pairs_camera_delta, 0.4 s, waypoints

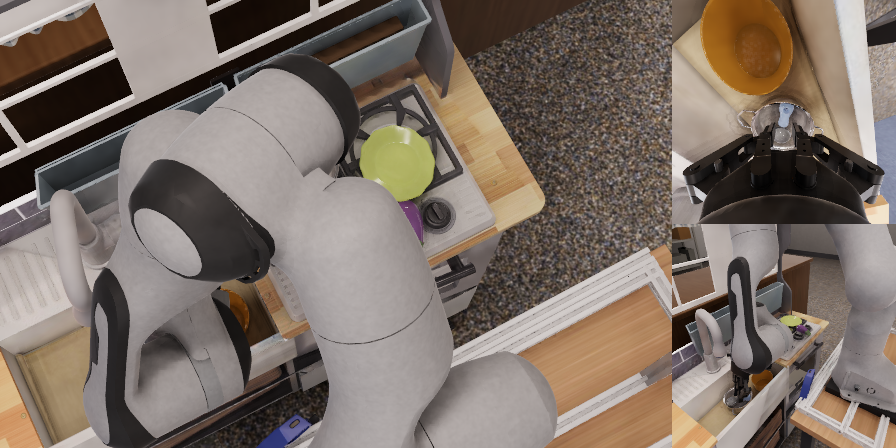R -253 153 1519, -25 29 92, -2 95 -31, 27. Camera 1433, 0 -29 -96

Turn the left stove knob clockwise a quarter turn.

position x=+70 y=-57 z=-109 rotation rx=+2.2 ry=+2.8 rz=-26.5 grip=-1
